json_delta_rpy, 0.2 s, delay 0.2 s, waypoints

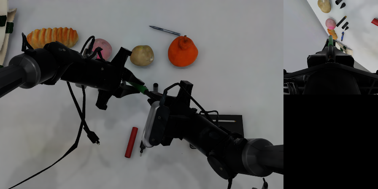R 311 -5 178, 70 58 -42, -67 32 -67, 10. L 358 39 153, 15 -68 -72, -71 43 -56, 15. Camera -1 6 841, 44 2 -90, 0 -100 -3

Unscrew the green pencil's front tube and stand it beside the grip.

{"right": {"position": {"x": -1.8, "y": -1.0, "z": 1.8}, "rotation": {"roll": -26.7, "pitch": -16.0, "yaw": 17.9}, "grip": 0.00}, "left": {"position": {"x": -0.2, "y": -0.1, "z": 0.0}, "rotation": {"roll": -0.3, "pitch": 0.4, "yaw": -0.5}, "grip": 0.00}}
